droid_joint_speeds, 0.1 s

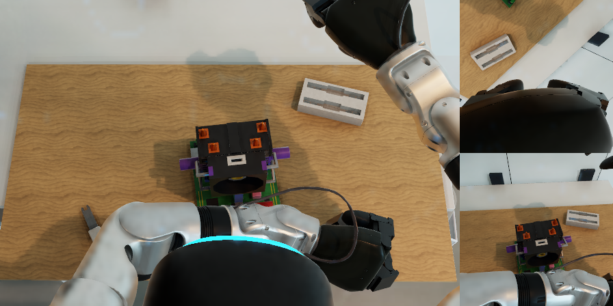R joints -69 -57 62 12 -21 -1 -5, 423 -87 253, 38 26 -89, 46 78 43, 27, tips -30 66 135, -29 100 127, -56 40 57. L joints -55 2 -91 27 94 -1 28, 215 -168 55, 56 -44 -70, -63 -78 -2, 38, tips 4 60 133, 6 105 135, 43 42 57. Camera 0 0 859, 38 4 -92, 9 -100 -1

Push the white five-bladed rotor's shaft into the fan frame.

[0.00, 0.00, 0.00, 0.00, 0.00, 0.00, 0.00, 0.65, 0.000, 0.000, 0.000, 0.000, 0.000, 0.000, 0.000, 0.000, 0.000, -0.01, 0.01, 0.00, 0.00, 0.01, -0.01, 0.01, 0.55, 0.000, 0.000, 0.000, 0.000, 0.000, 0.000, 0.000, 0.000, 0.000]
